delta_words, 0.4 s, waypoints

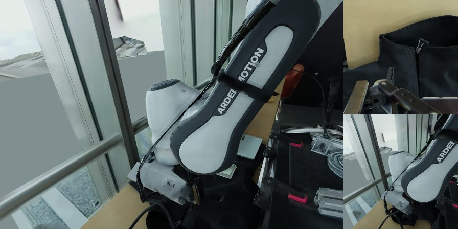R -22 430 333, 1 100 0, -85 1 53, 88. Camera 559, -4 42 91, 100 10 0

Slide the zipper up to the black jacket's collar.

done
